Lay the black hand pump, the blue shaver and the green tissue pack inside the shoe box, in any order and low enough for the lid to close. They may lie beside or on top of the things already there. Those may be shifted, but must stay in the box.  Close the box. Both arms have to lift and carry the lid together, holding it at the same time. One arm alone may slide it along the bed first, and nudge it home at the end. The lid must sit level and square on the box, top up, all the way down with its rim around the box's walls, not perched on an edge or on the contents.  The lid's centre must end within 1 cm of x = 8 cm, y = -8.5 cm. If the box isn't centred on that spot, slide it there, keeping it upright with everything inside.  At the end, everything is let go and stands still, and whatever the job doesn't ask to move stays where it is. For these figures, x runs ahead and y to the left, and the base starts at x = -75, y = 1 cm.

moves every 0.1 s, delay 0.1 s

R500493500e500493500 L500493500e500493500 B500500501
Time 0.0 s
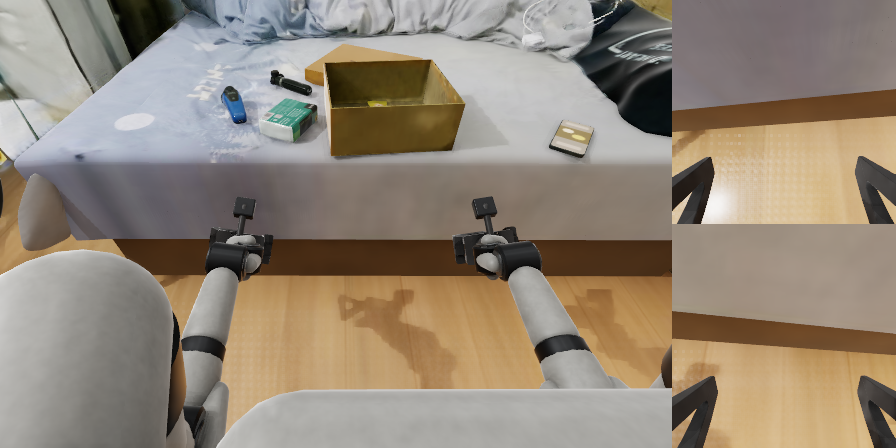C546 R589656384513565574598479501089e578604267 L447657385487565575598521500089e458604267

R499485501e500486500 L498486500e500486500
R499479501e500480500 L498480499e500481500
R499478501e500478500 L498479499e500479500
R499477501e500478500 L498477500e500478500
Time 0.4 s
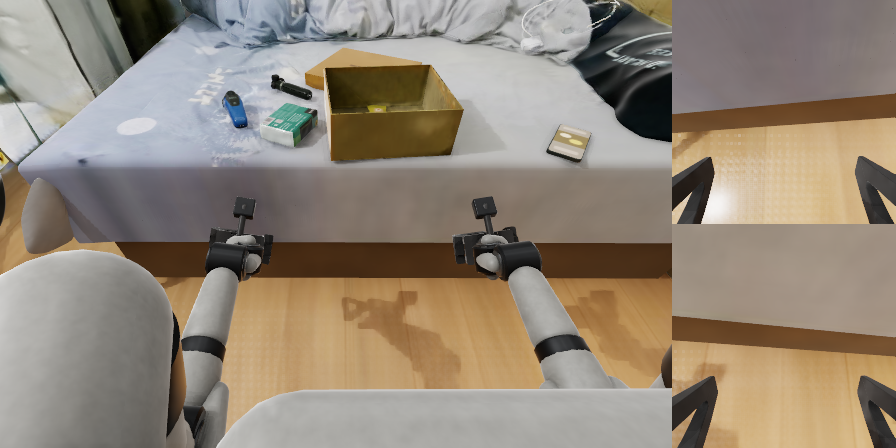C546 R589655387513565575598479501089e578603270 L446655387486565575598521500089e458603269

R499478500e500478500 L498477500e500478500
R499478500e500478500 L498477500e500478500
R499477500e500478500 L498477500e500478500
R499477500e500478500 L498477500e500478500
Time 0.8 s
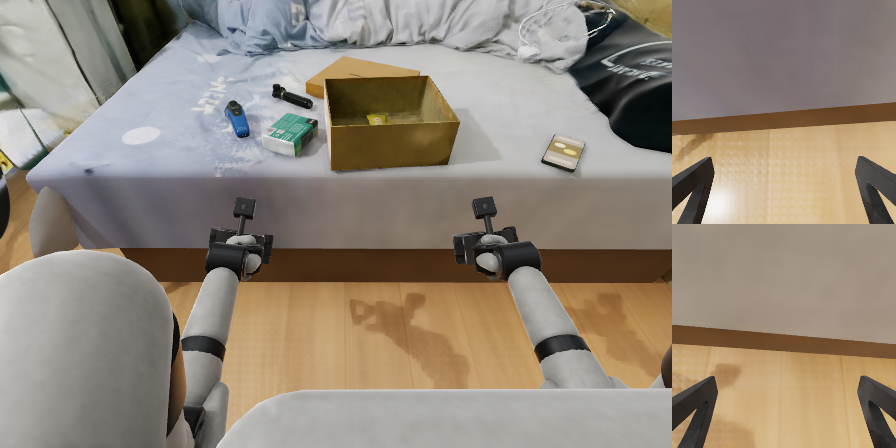C546 R591653389513565574598479501089e580601271 L448654389487565575598521499089e460602271

R499477501e501477500 L498477500e500478500
R499478501e501477501 L499477500e500478500
R500477501e500478500 L499477500e500478500
R501478500e500478500 L499478500e500478500
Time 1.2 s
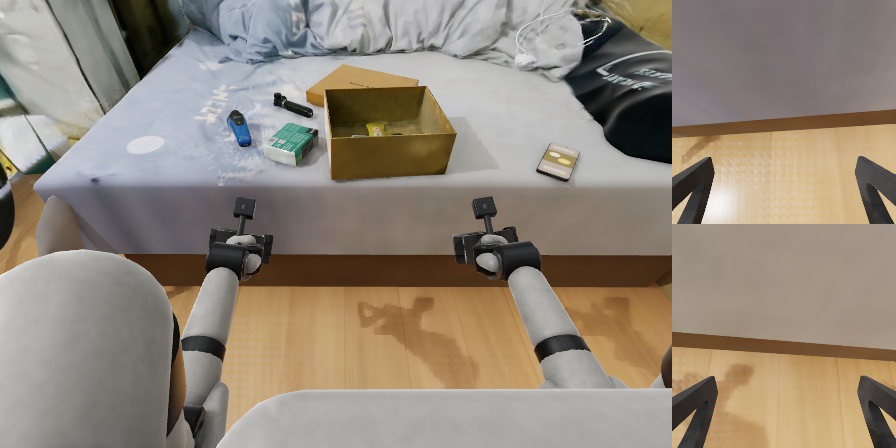C546 R587654387513565575598479501089e575602269 L444655387487565575598521500089e455603269

R500477500e500478500 L500477500e500478500
R499477500e501477500 L500478500e500478500
R499477501e501477500 L500478500e500478500
R501477500e500477500 L499477500e500478500
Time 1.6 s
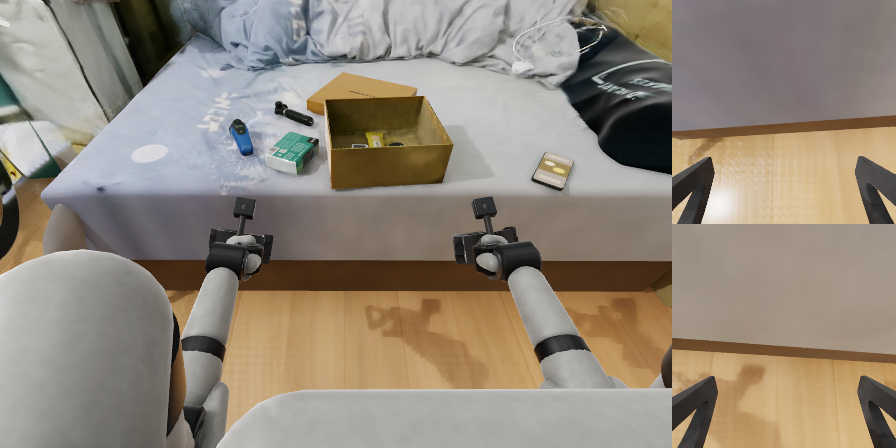C546 R587653391513565575598479501089e576601273 L444653391487565575598521500089e456601273

R501477500e500478500 L499477500e500478500
R500477500e501478500 L500478500e500478500
R499477501e501478500 L499478500e500478500
R500477501e501477500 L500478500e500478500
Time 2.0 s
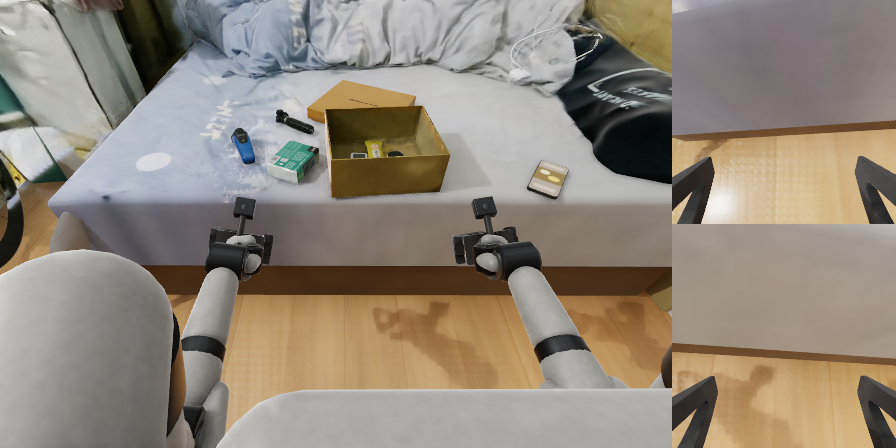C546 R587657383514565574598479500089e575604266 L444657384487565575598521499089e455605266

R500477500e500477500 L499478500e500478500
R500477500e500478500 L499477500e500478500
R501479500e501480500 L500479500e500480500
R500486501e501486500 L499487500e500487500
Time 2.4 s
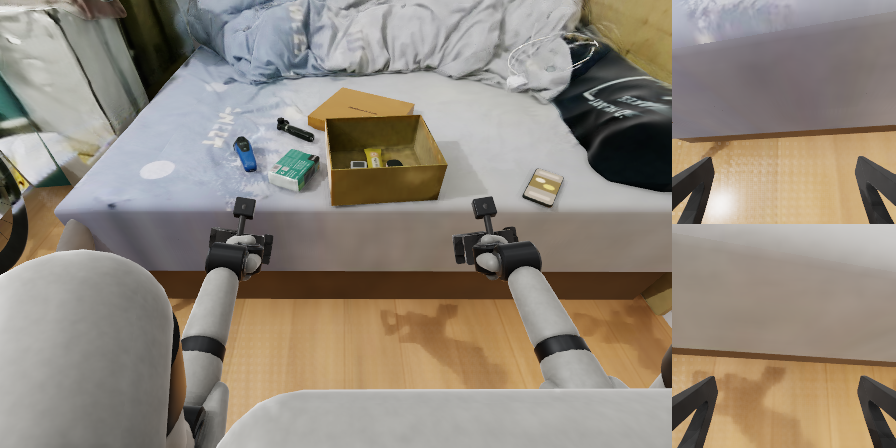C546 R586653385513565575598479501089e575602268 L443653385487565575598521500089e455602267

R500493501e501493500 L499493500e500493500
R500497500e500497500 L500497500e500497500
Re500499500 Le500499500
Re501499500 Le500499500
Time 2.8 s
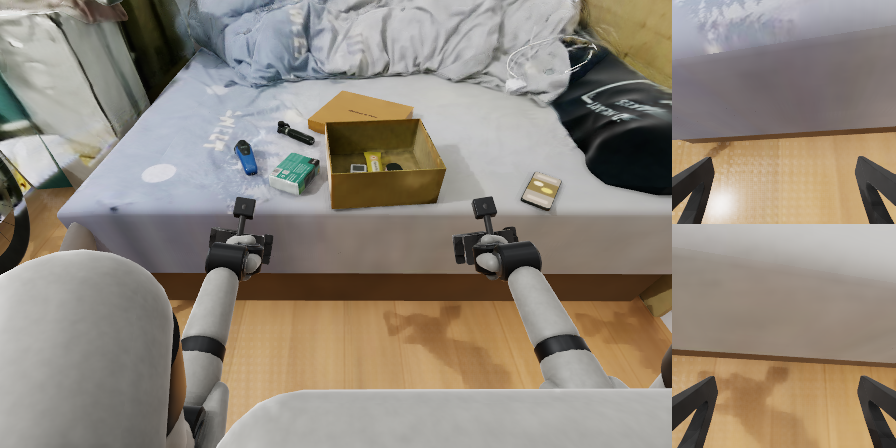C546 R590655381514565574598479500089e578603263 L448655382487565575598521499089e458603264

R500498501
R500498501
R500498500
hold
hold
R501498501
R501498501
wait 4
R500490500 L500496500
R500481500 L500494500
R493466500500498500500 L499486500
R486459499499497500500 L499481499
R466463498497492501494 L496473498499500500500
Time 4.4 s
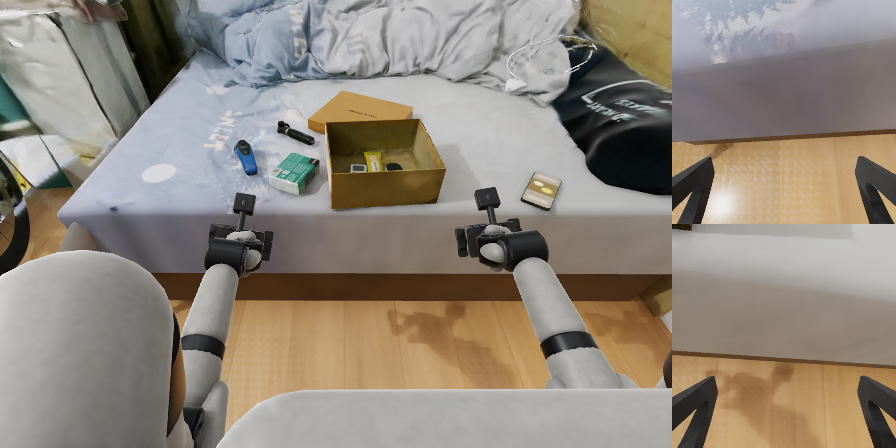C546 R589644380513566574598479502089e580602263 L448650382487564576598521499089e457603263

R446473496495488502494 L493471496497501499500
R434478495494485503490e496496509 L485469494494501499500
R434478496494484502494 L481470493492502499500e483490505
R434477497494485502490 L476466493490503498500
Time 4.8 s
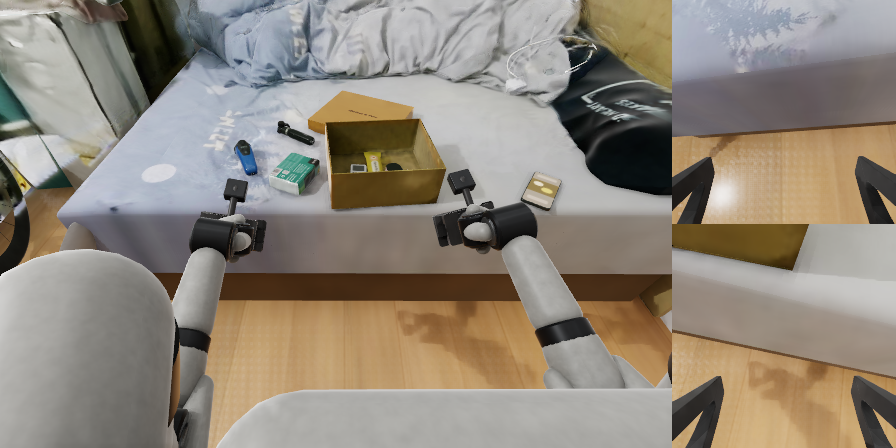C546 R568636378499572570596482519079e580601265 L445641380489570571598519496089e453601263

R432475498494485503494 L473467491488504498500
R432475498494485503491 L468467490487504498500
R431475498494484502494 L469466490487505498500
R431476497494484501500 L469466490487505498500
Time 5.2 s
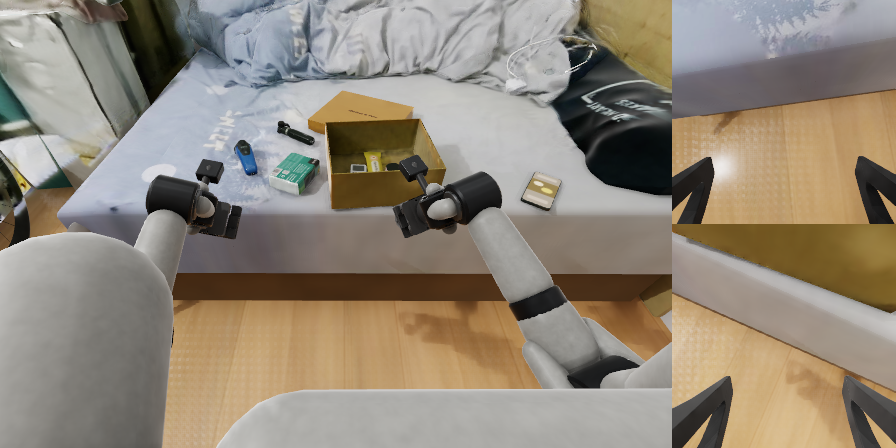C546 R541628377483578561590487541068e577597274 L436630375496581558598514487089e442593268

R432476497493484501500 L468466489487504498500
R430475497493484501500 L467468488487503498500
R430474498494485500500 L470469487486504498500
R429474496494485500500 L473473488487504498500
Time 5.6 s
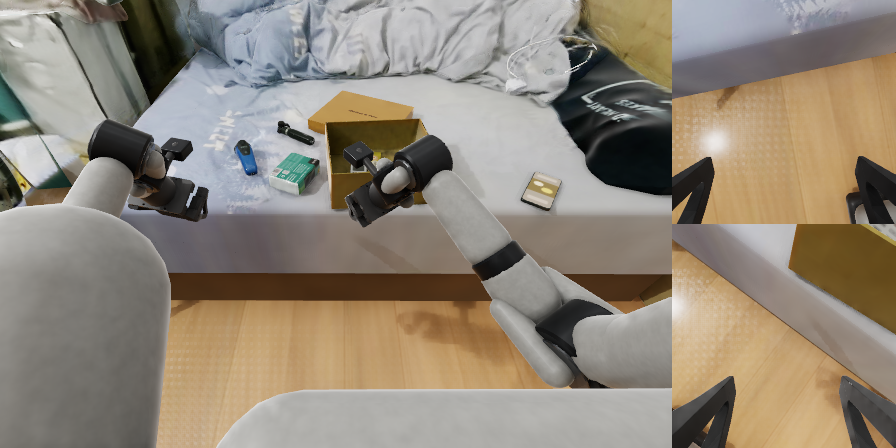C546 R511620375470584546577493563066e568586288 L423617370503592540597506478089e427574272

R428474495494484500500 L473473490489503498500
R436476496494485500500e470456530 L478477492492502499500
R442477497495487500500e470455526 L483480494493501499500
R461481500498491499500 L490487497496501499500e495467504
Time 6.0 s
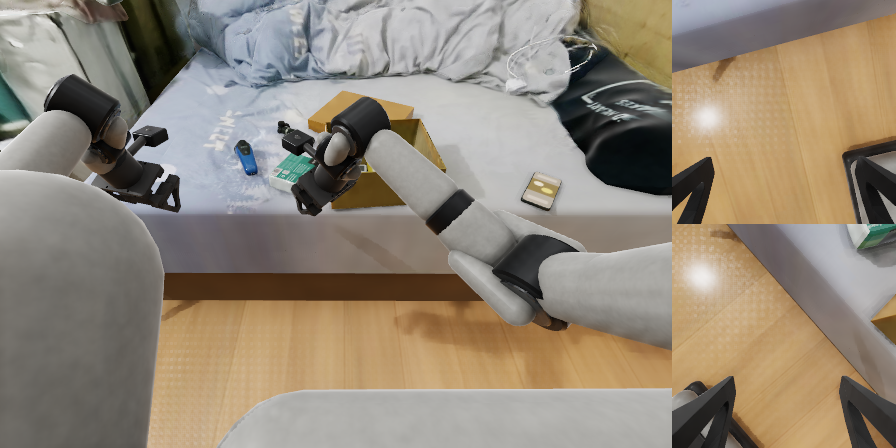C546 R489614372464588532565499576066e558575298 L416610366506596528597501475089e421558275

R473486499499494500500 L492490499498501499500e497475502
R486493499 L493492501
R495499499 L494495501
R498500499
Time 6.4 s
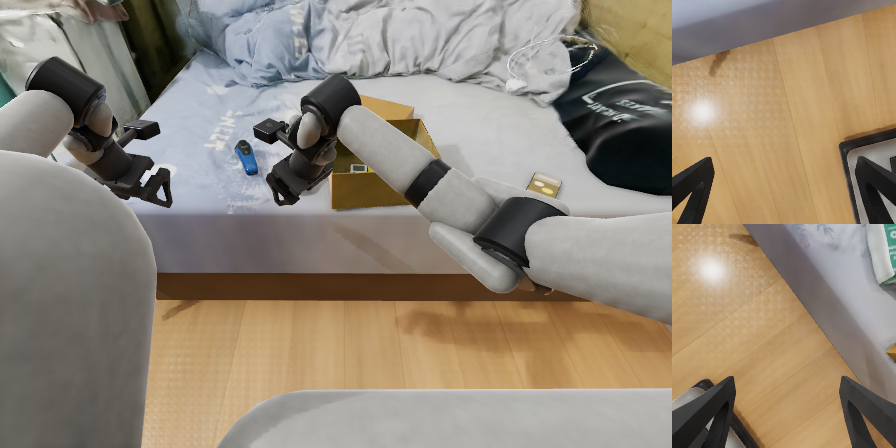C546 R480609372462588528560500580066e552566302 L414607366508597525597499474089e420550276

R498500499
R498500499
R498500499
R498500498
R498500499
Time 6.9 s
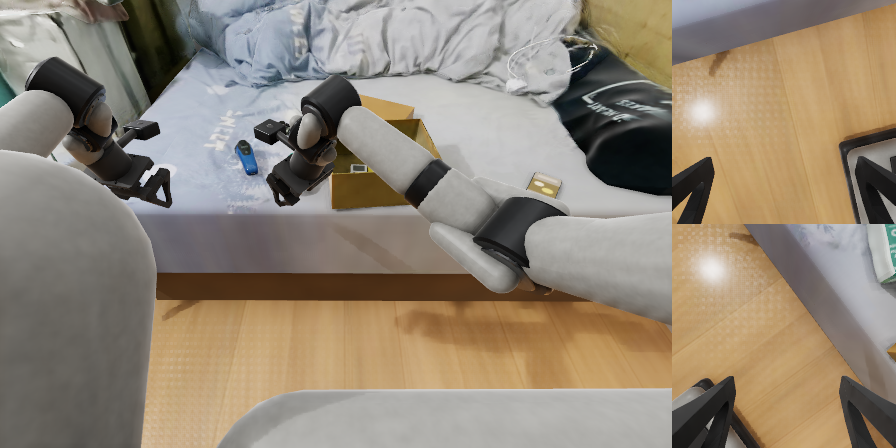C546 R480610372462588528560500580066e552566302 L414608366508597525596499474089e420550276

hold
hold
R498500499
R498500499
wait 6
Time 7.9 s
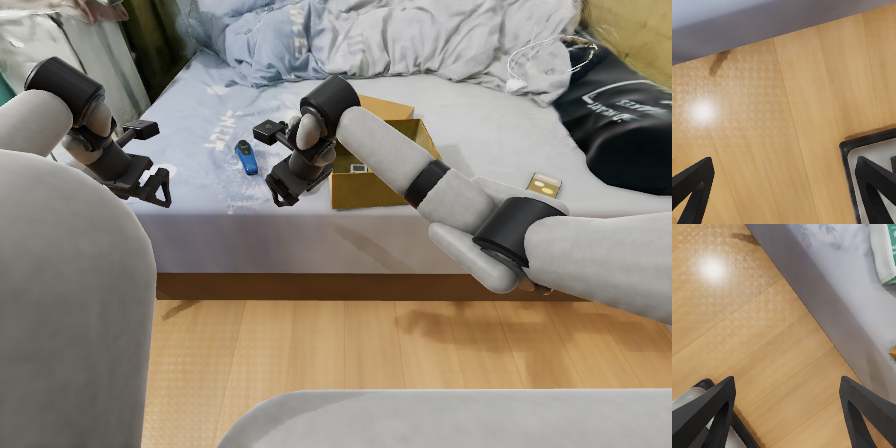C546 R480610372462588528559501580066e552566302 L413607366508597525596499474089e420550276

hold
B505500500
B510501500
B514501500
B518502500
B519502500
B519503500
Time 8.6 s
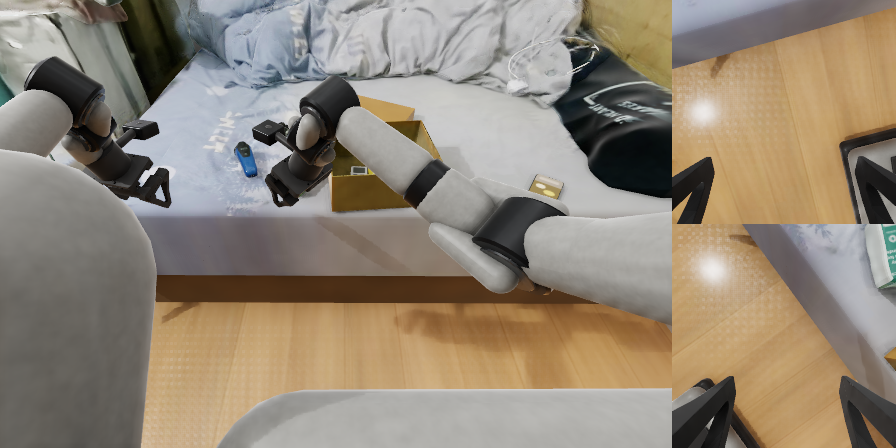C546 R474607372462588527559501581066e546563303 L407605366508597525597499474089e414547276

B520503500
B520503500
B520503500
B520502500
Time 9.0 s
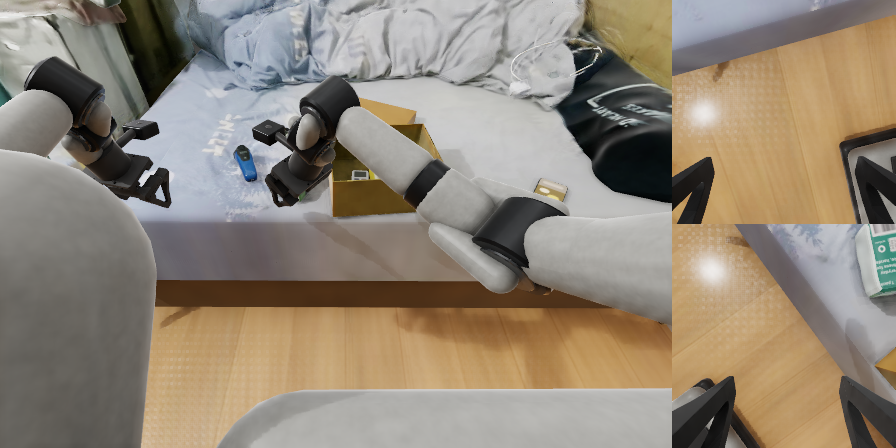C546 R475610376462588528559501580066e548567306 L409608370508597525596499473089e415551280

B519502500
B519502500
B519503500
B519503500
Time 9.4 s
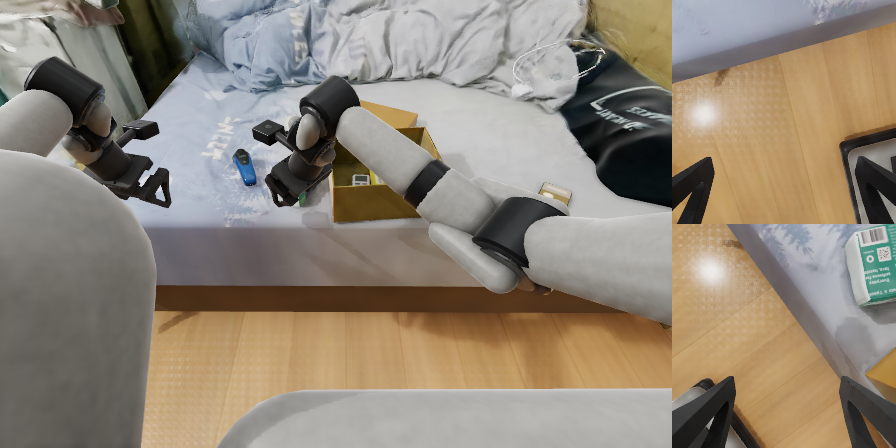C546 R478609374462588528559501580066e550565304 L412606368508597525596499474089e418549278

B520503500
B520503500
B520502500
B520502500
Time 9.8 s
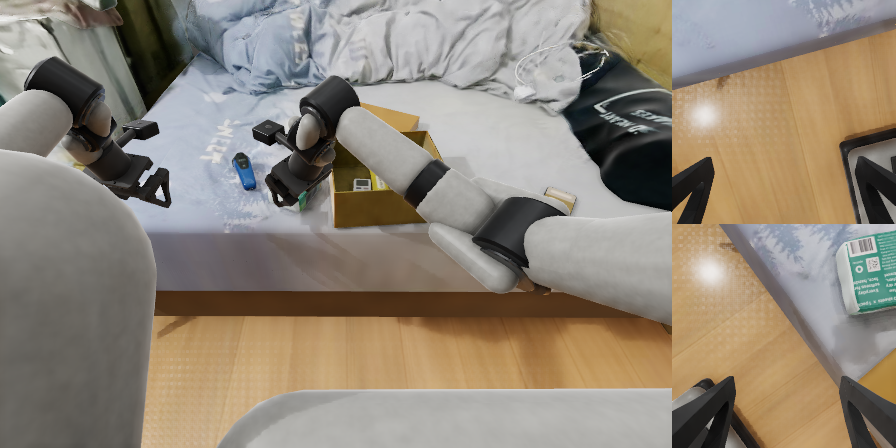C546 R478609377462588528559501580066e550565306 L411607370508597525596499474089e418549280

B519502500
B519503500
B519503500
B519503500
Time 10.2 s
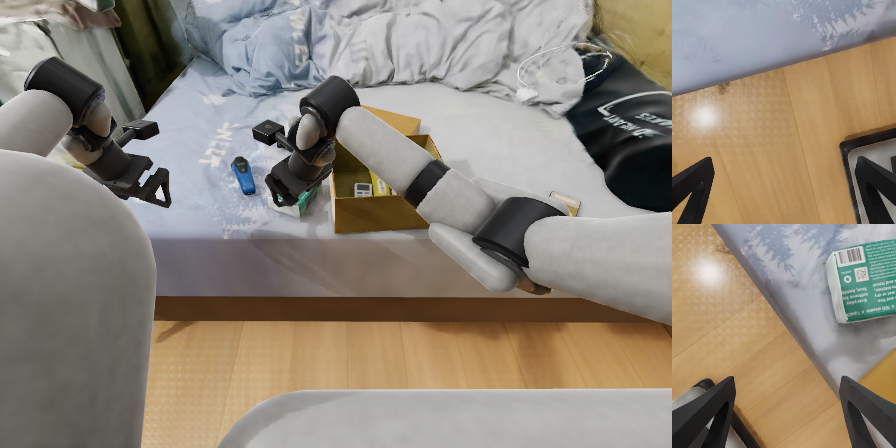C545 R476613379461588527558501582066e549569310 L409610371507597525597499476089e417553281

B520503500
B520502500
B520502499
B520502499
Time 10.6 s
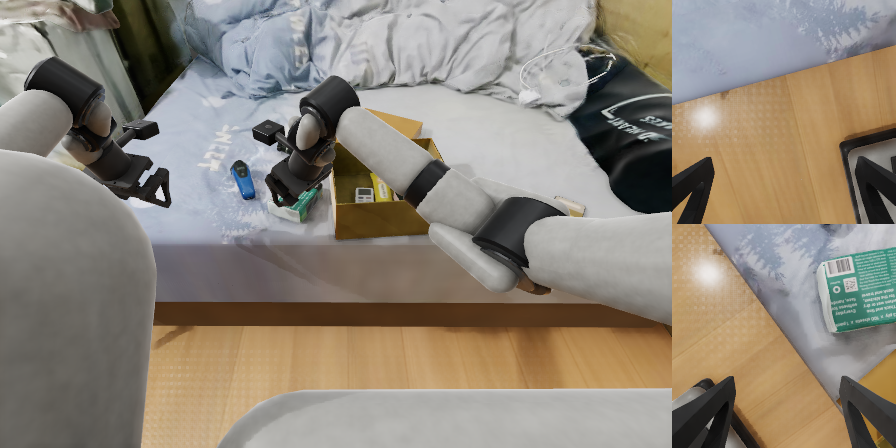C546 R477611373462588527559501581066e550567303 L411608366507597525597499474089e418551276

B519503500
B519503500
B519503500
B519503500
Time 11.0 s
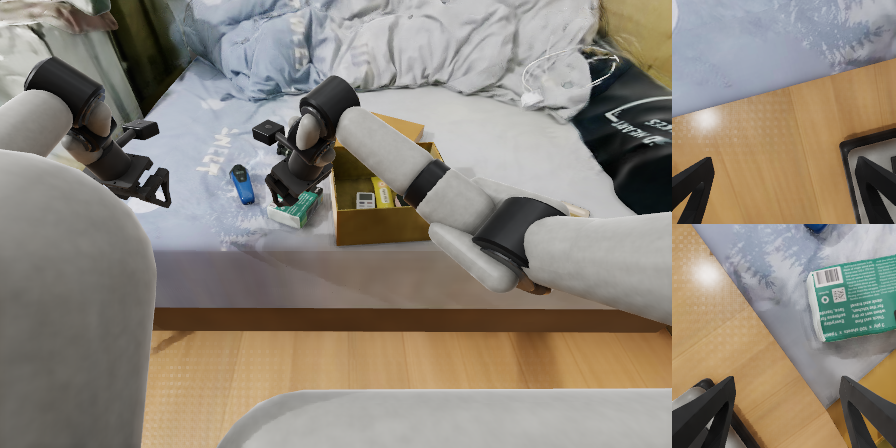C546 R477610377461588527558501581066e550566308 L411608370507597525597499475089e418550280

B520503500
B520503500
B520502500
B520502500
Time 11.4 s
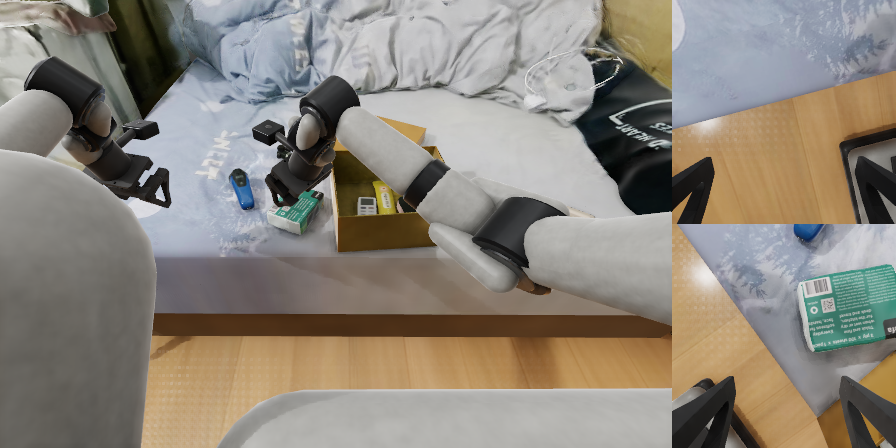C546 R476610375461588527558501581066e549567306 L410608368507597525597499475089e418551278

B520502500
B519503500
B519503500
B519503500
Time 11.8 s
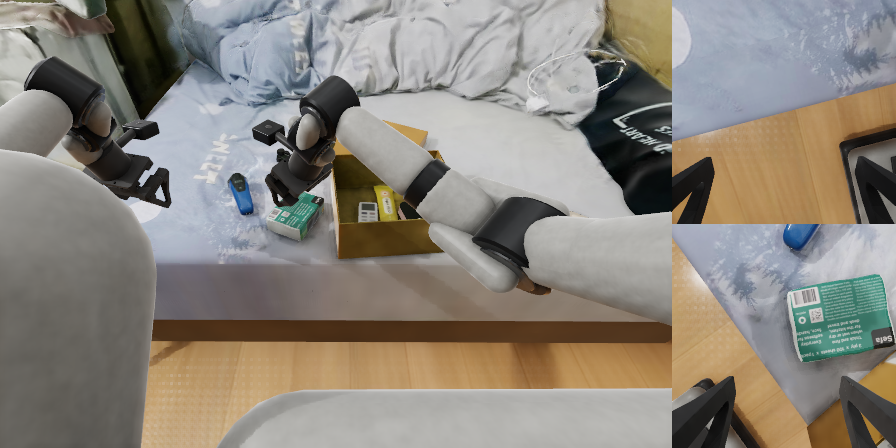C547 R476609376461588527558501582066e550566307 L410607368507597525597499475089e418550278

B519503500
B520502500
B520502500
B520502500
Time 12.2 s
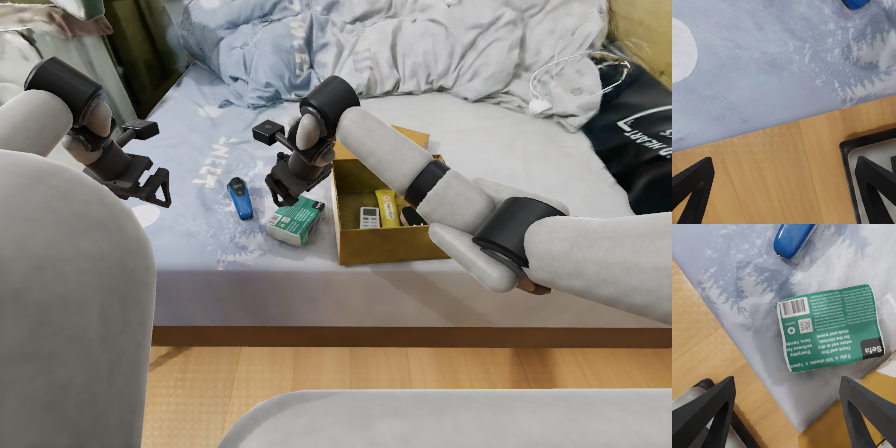C546 R479609375462588527559501581066e551566305 L412607368508597525597499474089e419550278

B520503500
B519503500
B519503500
B519503500
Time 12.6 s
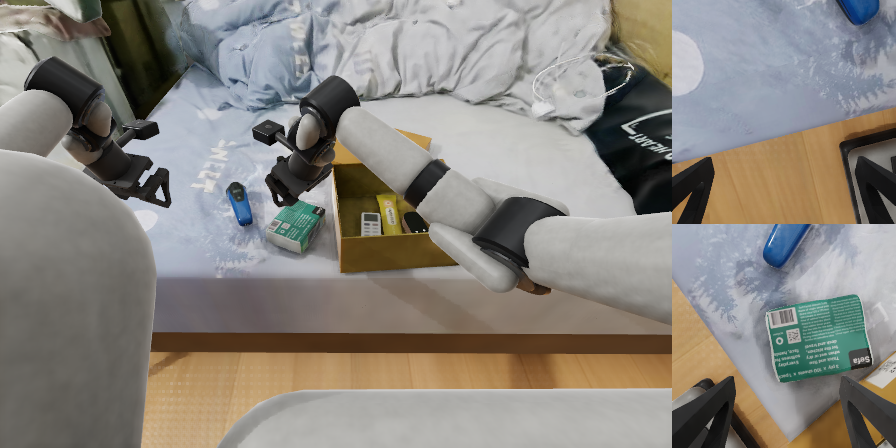C546 R477610376461588527558501581066e550567307 L411608369507597525597499475089e418551279

B519502500
B520502500
B520502500
B520503500
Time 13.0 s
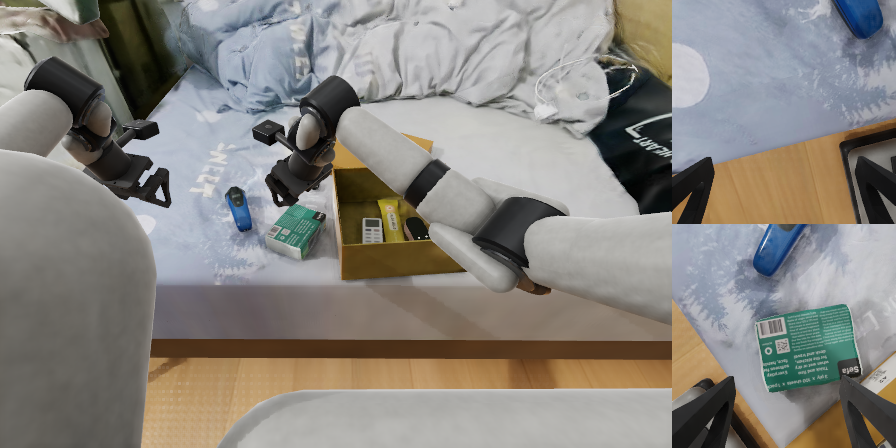C546 R480609374462588527559501581066e552565304 L414607368508597525597499474089e420549278

B520503500
B519503500
B519503500
B519503500
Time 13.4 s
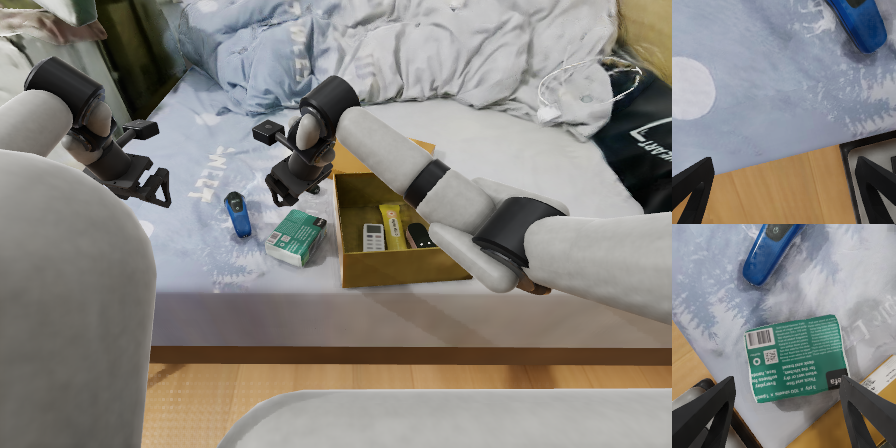C546 R475608376462588528560501580066e547565306 L408606370508597525596499473089e414549280

B519502500
B520502500
B520502499
B520503500
